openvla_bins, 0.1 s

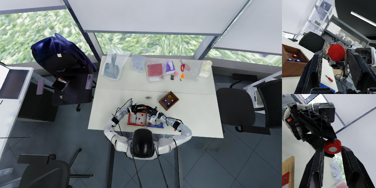R 35 108 941, -86 -50 7, 35 -68 -64, 25. L 21 107 942, 93 -20 -32, -12 64 -76, 37. Camera 1122, 1 -32 -95

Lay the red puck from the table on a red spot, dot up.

128 128 128 128 128 128 47 124 129 129 128 128 128 118
